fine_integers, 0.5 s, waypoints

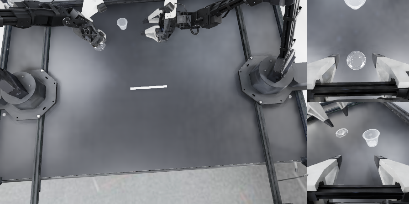R 241 -5 58, 14 94 -30, 96 -21 -21, 59. L 219 185 65, 25 -30 -92, -78 -62 0, 60. Camera -282 -7 817, 27 -1 -96, -6 -100 -1
24059,-543,5751,-16576,-11399,-10006,5937,21854,18482,6469,26330,-12673,5399,5980

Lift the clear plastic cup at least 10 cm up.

15960,-5289,11242,-16707,-7443,-9073,6052,28685,9582,10134,25551,-12476,6697,6046
